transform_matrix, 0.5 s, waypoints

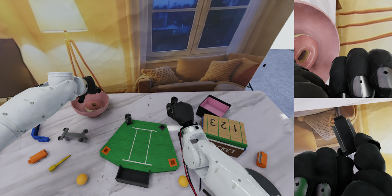R 593 -118 143, 66 51 -56, -75 48 -45, 29, tips -57 -110 191, -45 -149 201, -50 -116 104, -25 -109 113, -14 -106 107. L 699 325 161, 32 56 -76, 87 -49 0, 86, tips -54 87 212, -40 192 217, -23 116 122, -2 110 119, 11 106 111. Camera 164 -9 619, 72 1 -69, 0 -100 -2
right matrix: -0.041 -0.752 0.658 0.593 -0.717 0.481 0.505 -0.118 -0.696 -0.451 -0.559 0.143; gripper: 0.029; thumb: -0.057 -0.110 0.191; index: -0.045 -0.149 0.201; middle: -0.050 -0.116 0.104; ring: -0.025 -0.109 0.113; little: -0.014 -0.106 0.107
left matrix: 0.375 0.870 0.320 0.699 0.665 -0.493 0.561 0.325 0.646 0.002 -0.763 0.161; gripper: 0.086; thumb: -0.054 0.087 0.212; index: -0.040 0.192 0.217; middle: -0.023 0.116 0.122; ring: -0.002 0.110 0.119; little: 0.011 0.106 0.111

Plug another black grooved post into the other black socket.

right matrix: -0.250 -0.574 0.780 0.581 -0.482 0.772 0.414 -0.108 -0.840 -0.272 -0.470 0.131; gripper: 0.000
left matrix: 0.364 0.877 0.314 0.699 0.667 -0.481 0.569 0.324 0.650 0.002 -0.760 0.161; gripper: 0.087; thumb: -0.053 0.088 0.213; index: -0.039 0.191 0.218
